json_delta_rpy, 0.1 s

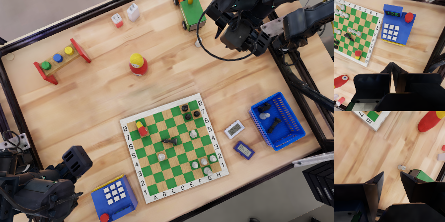R 67 -251 108, 4 32 -95, 86 47 20, 37. L -110 270 143, -13 -22 -97, -28 94 -18, 0. Camera -115 16 704, 10 -5 -99, -42 -91 0

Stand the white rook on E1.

{"right": {"position": {"x": 5.0, "y": 1.5, "z": -0.8}, "rotation": {"roll": 0.5, "pitch": 0.9, "yaw": -4.0}, "grip": 0.47}}
